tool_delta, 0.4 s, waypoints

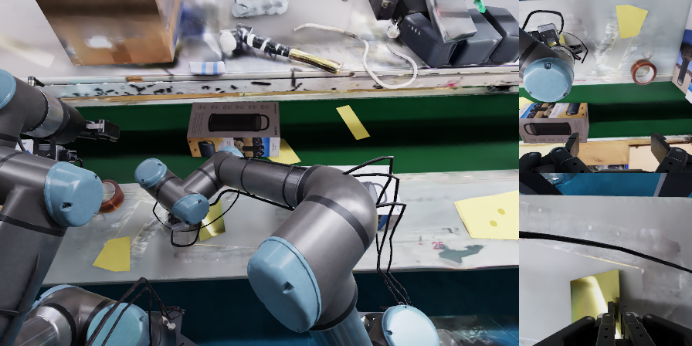R -199 934 437, 21 98 4, -96 21 -20, 8. L -367 545 463, 0 88 48, -100 -1 0, 88. Camera 972, 0 83 56, 100 0 0

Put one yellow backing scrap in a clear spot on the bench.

R500498497500500500535
